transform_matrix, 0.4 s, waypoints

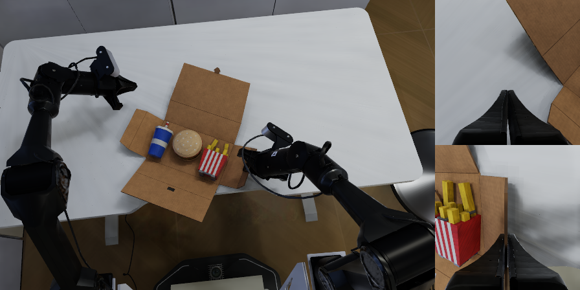R 271 -112 40, 20 45 -87, -37 -79 -49, 2. L 512 189 88, 31 -64 -70, -92 -38 -6, 0. Camera 31 -22 854, 36 -2 -93, -7 -100 -1
right matrix: 0.908 -0.366 0.205 0.271 -0.419 -0.791 0.446 -0.112 -0.002 -0.491 -0.871 0.040; gripper: 0.002
left matrix: 0.228 -0.924 0.306 0.512 -0.668 -0.377 -0.642 0.189 0.709 -0.058 -0.703 0.088; gripper: 0.000

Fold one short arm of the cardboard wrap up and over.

right matrix: 0.805 -0.516 0.292 0.262 -0.593 -0.694 0.408 -0.098 -0.008 -0.501 -0.865 0.045; gripper: 0.000
left matrix: 0.225 -0.926 0.303 0.512 -0.670 -0.373 -0.642 0.189 0.707 -0.059 -0.704 0.088
